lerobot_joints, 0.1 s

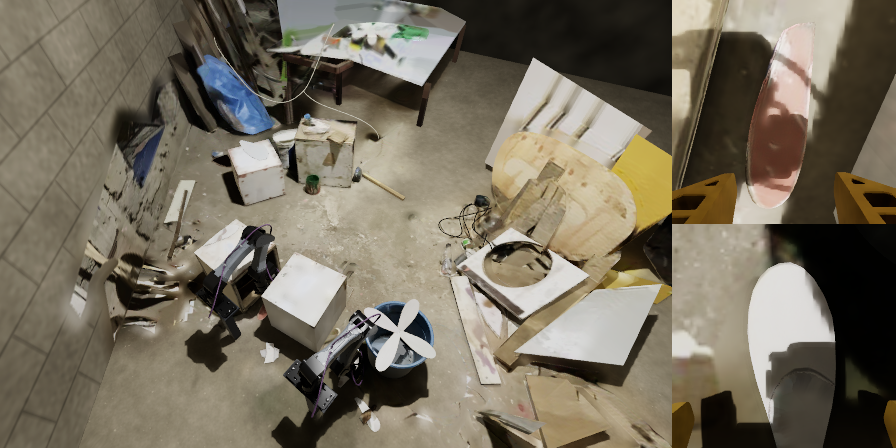R joints -7 182 45 69 -6 -11, 238 -290 64, 39 6 -92, 11 -99 -2, 93. L joints 1 163 48 29 0 -24, 247 284 97, 8 0 -100, 42 -90 4, 45. Camera -231 -598 1770, 51 41 -76, 63 -77 0
{"right_j1.pos": -6.6, "right_j2.pos": 182.0, "right_j3.pos": 45.2, "right_j4.pos": 69.0, "right_j5.pos": -6.0, "right_j6.pos": -11.4, "right_grip.pos": 100, "left_j1.pos": 1.1, "left_j2.pos": 162.6, "left_j3.pos": 48.4, "left_j4.pos": 29.0, "left_j5.pos": 0.0, "left_j6.pos": -24.0, "left_grip.pos": 48}

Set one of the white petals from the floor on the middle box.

{"right_j1.pos": -6.4, "right_j2.pos": 182.5, "right_j3.pos": 46.3, "right_j4.pos": 68.9, "right_j5.pos": -5.9, "right_j6.pos": -11.8, "right_grip.pos": 100, "left_j1.pos": 0.3, "left_j2.pos": 163.4, "left_j3.pos": 48.2, "left_j4.pos": 29.8, "left_j5.pos": -1.7, "left_j6.pos": -21.8, "left_grip.pos": 80}
